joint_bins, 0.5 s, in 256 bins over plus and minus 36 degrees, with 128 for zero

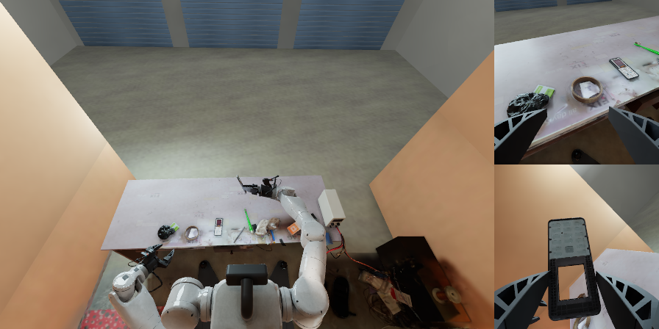R joints -21 -66 -6 -38 111 17 69, 570 4 243, 16 98 11, 69 -3 -72, 52. L joints 122 -79 -153 -120 1 29 -83, 255 420 146, 76 -30 -58, -37 -93 0, 80. Camera -43 8 1246, 62 -1 -78, 0 -100 1

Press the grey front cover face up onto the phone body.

128 128 128 127 128 128 127 34 126 129 130 130 127 128 128 255
